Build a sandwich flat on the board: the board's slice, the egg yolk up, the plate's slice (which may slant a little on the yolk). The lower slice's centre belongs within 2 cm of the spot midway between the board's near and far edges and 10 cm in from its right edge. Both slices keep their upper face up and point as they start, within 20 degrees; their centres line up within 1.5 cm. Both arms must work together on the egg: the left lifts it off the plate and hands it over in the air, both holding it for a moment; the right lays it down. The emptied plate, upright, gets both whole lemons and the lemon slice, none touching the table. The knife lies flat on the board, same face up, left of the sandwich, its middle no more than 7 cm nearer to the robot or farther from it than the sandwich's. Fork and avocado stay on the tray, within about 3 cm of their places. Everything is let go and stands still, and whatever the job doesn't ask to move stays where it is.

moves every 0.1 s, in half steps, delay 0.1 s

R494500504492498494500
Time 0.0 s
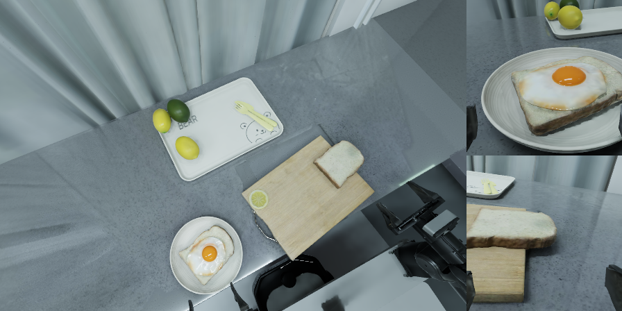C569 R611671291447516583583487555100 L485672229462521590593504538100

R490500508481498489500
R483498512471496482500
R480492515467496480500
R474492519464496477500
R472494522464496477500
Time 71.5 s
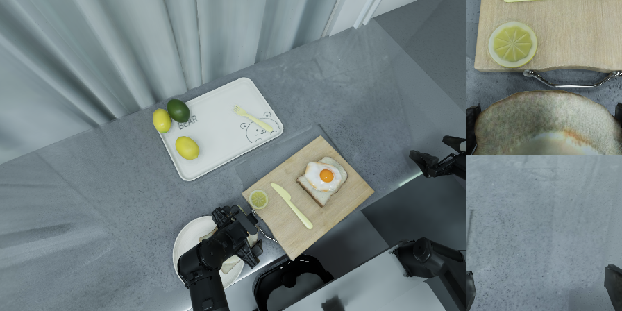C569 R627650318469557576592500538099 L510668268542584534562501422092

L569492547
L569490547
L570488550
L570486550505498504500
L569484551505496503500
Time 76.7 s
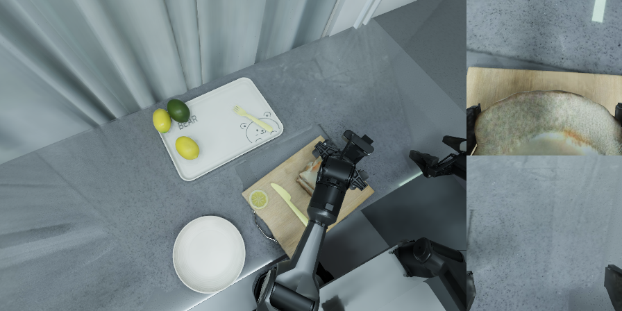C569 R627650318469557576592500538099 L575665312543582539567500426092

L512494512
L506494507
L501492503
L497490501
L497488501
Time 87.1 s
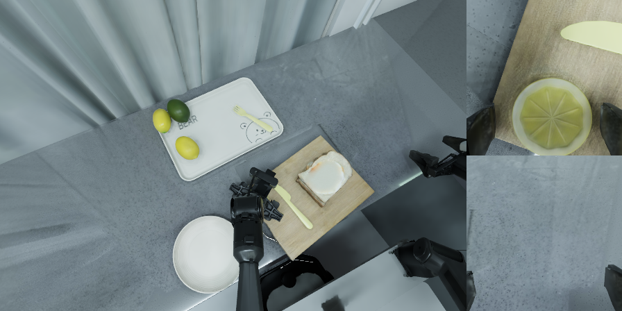C569 R627650318469557576592500538099 L517682289519594529585499447073

L500500500500500500495
L500500500500500500492
L500500500500500500492
L500500500500500500492
L500500500500500500492
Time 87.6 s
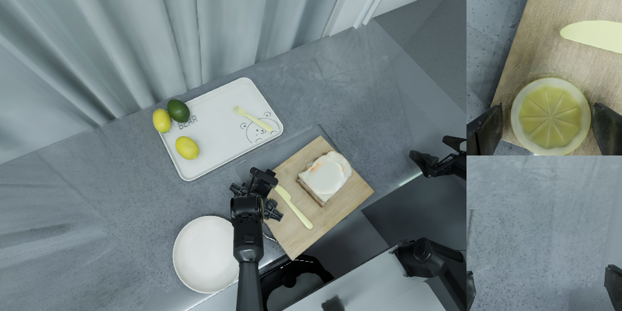C569 R627650318469557576592500538099 L517682289519594528585499447060

L500500500500500500492
L500500500500500500492
L500500500500500500495
L500500500500500500495
L500490500500500500506
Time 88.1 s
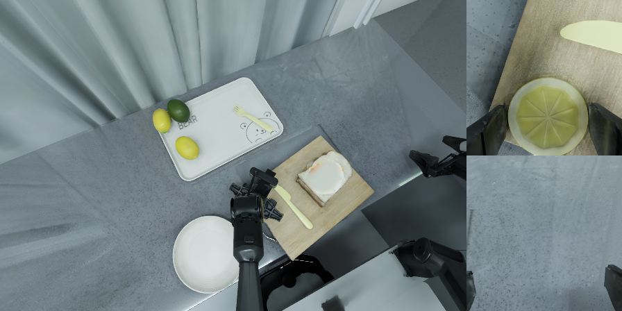C569 R627650318469557576592500538099 L517682289519594528585499447056

L500480500
L499458502
L498440504
L498450504
L497468503
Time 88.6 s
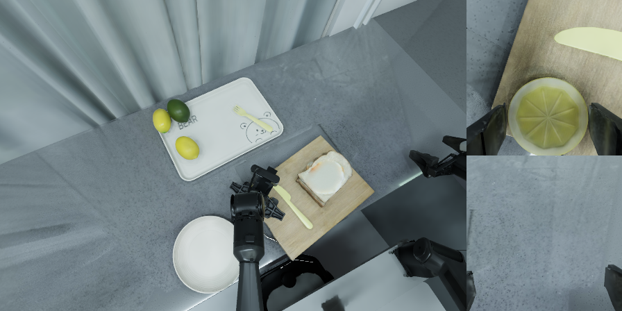C569 R627650318469557576592500538099 L518678289520594526584497446057

L495478502
L494480504505498503500
L496482505505498503500
L496482505505500503500
L497484503
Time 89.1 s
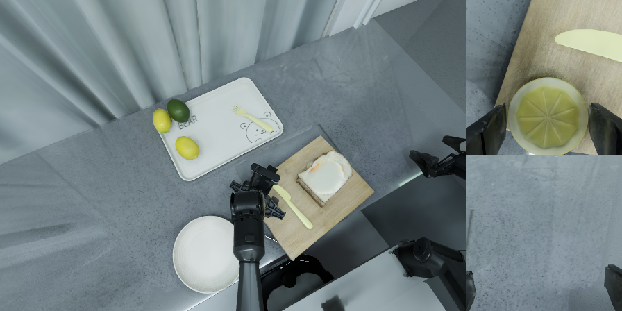C569 R627650318469557576592500538099 L518676289520595526585497447057

L497488501
L500492500
hold
hold
hold
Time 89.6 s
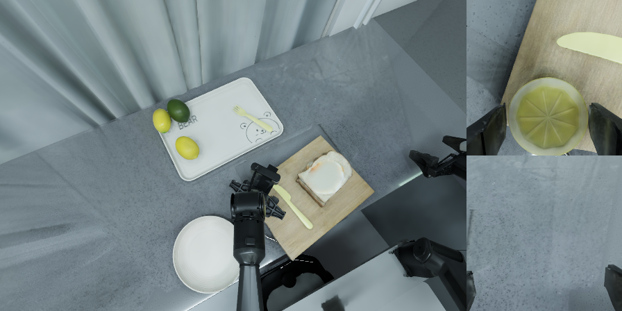C569 R627650318469557576592500538099 L518674289519594528585498447057

hold
L481500478500498500500
L463502456497496501500
L449506439496494500500
L445510433494492499500
L451512435495492497500
L452514436495490497500
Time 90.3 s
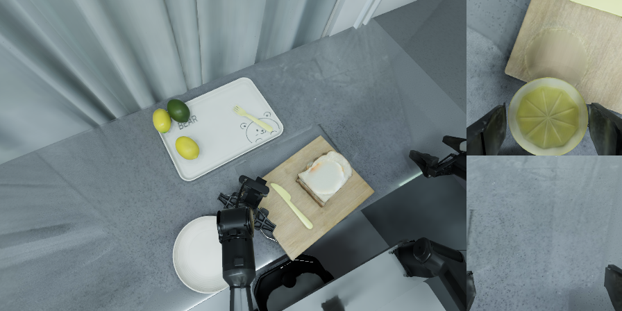C569 R627650318469557576592500538099 L509673279517595528587499450057

L451516434495490497500
L456516438495490497500
L454518437495488496500
L453518434495486496500
L454520437495486496500
